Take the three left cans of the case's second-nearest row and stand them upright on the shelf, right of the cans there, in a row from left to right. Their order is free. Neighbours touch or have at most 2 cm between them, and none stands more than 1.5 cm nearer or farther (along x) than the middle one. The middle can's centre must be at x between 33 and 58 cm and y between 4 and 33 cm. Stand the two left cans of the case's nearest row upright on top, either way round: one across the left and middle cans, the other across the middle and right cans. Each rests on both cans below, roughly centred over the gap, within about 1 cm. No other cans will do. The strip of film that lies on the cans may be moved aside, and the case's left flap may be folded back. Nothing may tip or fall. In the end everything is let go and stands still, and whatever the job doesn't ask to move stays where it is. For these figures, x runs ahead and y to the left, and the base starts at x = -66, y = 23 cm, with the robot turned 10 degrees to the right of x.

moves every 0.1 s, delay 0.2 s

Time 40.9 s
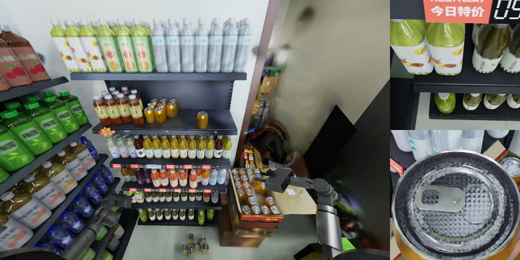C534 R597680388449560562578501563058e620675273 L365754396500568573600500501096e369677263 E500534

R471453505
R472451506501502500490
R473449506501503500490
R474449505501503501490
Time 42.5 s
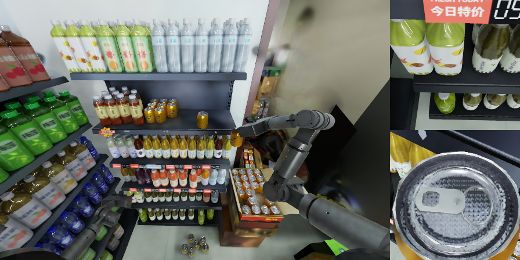C534 R552594396460559570586500550058e581630332 L365754396500568573600500501096e369677263 E500534

R486470502
R490479501500501500490
R495489501
R499497500e494498498
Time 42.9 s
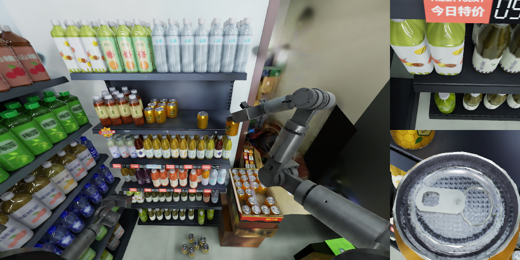C534 R545581397461559571588499548058e576617336 L365754396500568573600500501096e369677263 E500534

Re495500497
hold
hold
hold
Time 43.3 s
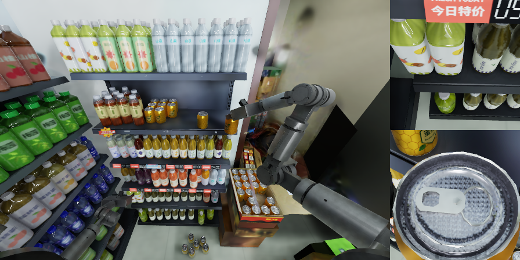C534 R545580396461559571588499548058e574615336 L365754396500568573600500501096e369677263 E500534

R497501508e499501499
R488504527e499501499
R477510547e499502499
R471518557e499502498
R469525556e498502498
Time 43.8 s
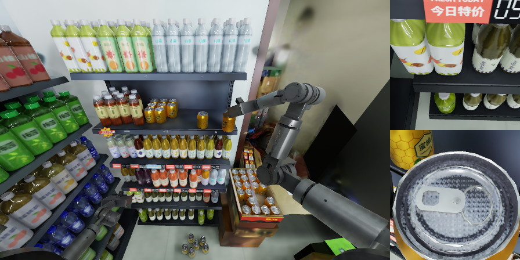C534 R540581409461558572588499548058e574615336 L365754396500568573600500501096e369677263 E500534

R472527546e499502498
R483519526e499501499
R494508509e499501499
R499502501
